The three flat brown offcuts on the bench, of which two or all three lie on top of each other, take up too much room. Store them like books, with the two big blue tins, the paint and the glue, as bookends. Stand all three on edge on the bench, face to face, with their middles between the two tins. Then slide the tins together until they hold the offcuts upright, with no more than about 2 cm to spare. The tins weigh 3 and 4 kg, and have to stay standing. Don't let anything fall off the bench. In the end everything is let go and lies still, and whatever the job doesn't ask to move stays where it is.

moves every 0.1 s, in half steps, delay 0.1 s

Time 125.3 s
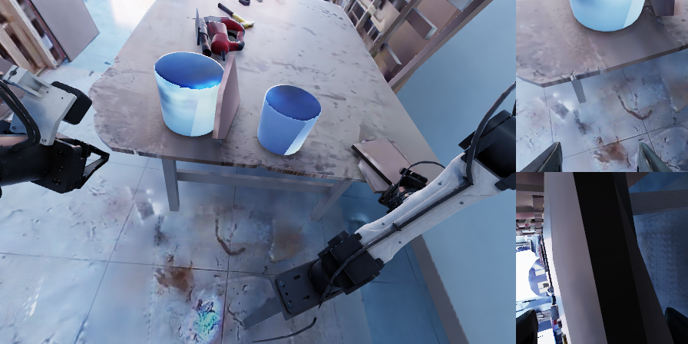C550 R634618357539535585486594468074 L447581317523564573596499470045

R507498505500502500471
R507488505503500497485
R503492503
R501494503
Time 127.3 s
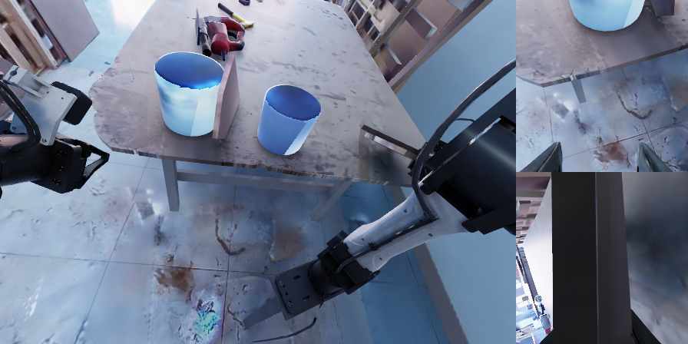C550 R629589357537555575478584450028 L447581317523564573596499470045

R501356522513490455490
R493340525513490449490
R503348528521490452490
R511354529525492457490
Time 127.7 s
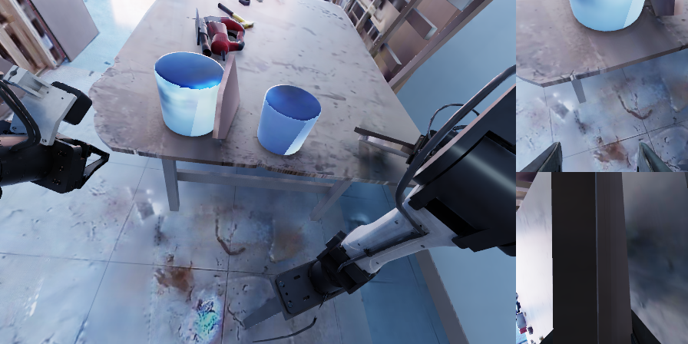C550 R624586357537560571484579441028 L447581317523564573596499470045

R521358531531492459490
R529360532535494461490
R529360532535494461490
R529360532535496461490
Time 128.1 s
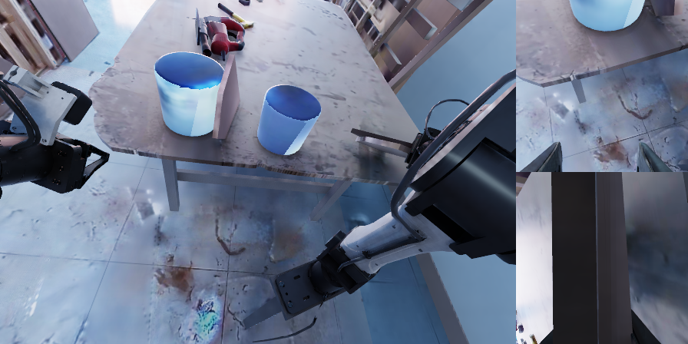C550 R623586356536561570485578439028 L447581317523564573596499470045

R511342535529492454490
R509356534527492457490
R488366532518492458490
R475390528509492465490
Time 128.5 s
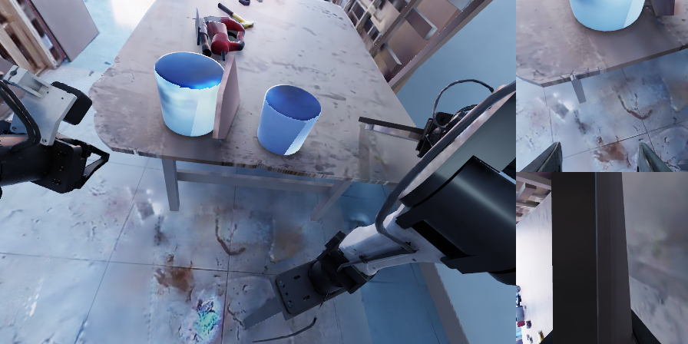C550 R622572359541552575497583444028 L447581317523564573596499470045

R463406521499494467490
R460406517497494468490
R463398514497498466490
R469390515500500465490
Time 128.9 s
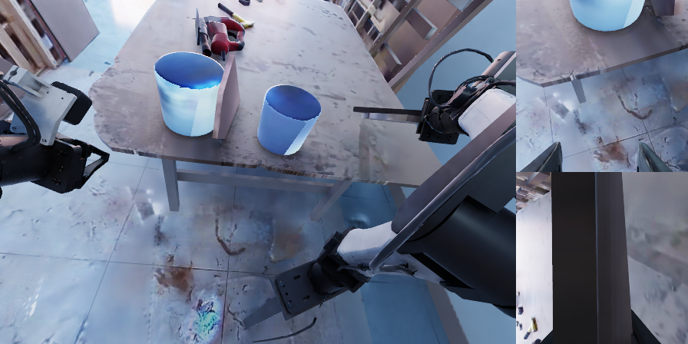C550 R612561361541553574511578439028 L447581317523564573596499470045

R471386516501500463490
R472386514503502464490
R470392513502500466490
R469396511501502468490
